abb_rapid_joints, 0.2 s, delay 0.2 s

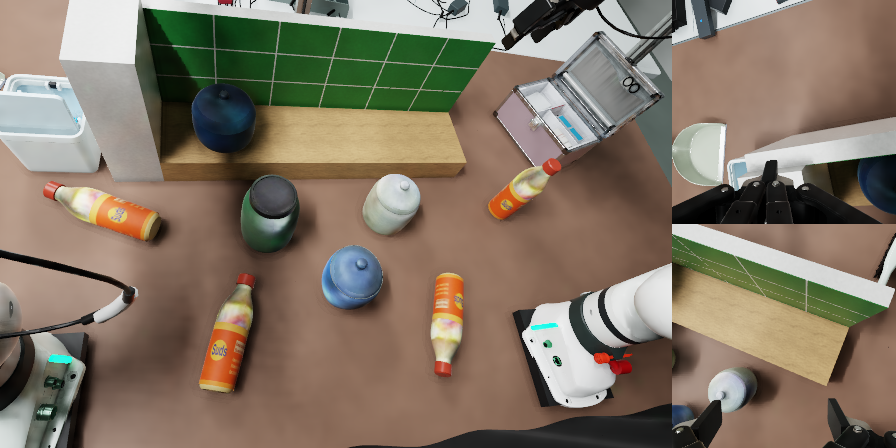R joints 15 -19 8 -124 10 115 -6, 452 -300 418, 14 17 -98, 44 -89 -9, 90. L joints -7 4 -19 -96 22 104 -21, 589 355 427, 21 26 -94, -13 -95 -30, 0. Camera -121 199 815, 44 -25 -86, -10 -97 23
T_ROB_R: MoveAbsJ [14.5,-19.1,8.0,-123.5,9.6,115.1,-5.8], vmax, fine, tool0;
T_ROB_R: g_MoveTo 90.0;
T_ROB_L: MoveAbsJ [-6.7,4.0,-19.1,-96.5,21.8,104.4,-20.9], vmax, fine, tool0;
T_ROB_L: g_MoveTo 0.3;

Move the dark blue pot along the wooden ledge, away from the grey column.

T_ROB_R: MoveAbsJ [22.5,-15.0,10.4,-131.2,19.1,134.6,-20.3], vmax, fine, tool0;
T_ROB_L: MoveAbsJ [-12.3,0.6,-23.7,-111.5,40.0,112.0,-30.7], vmax, fine, tool0;
T_ROB_L: g_MoveTo 0.1;
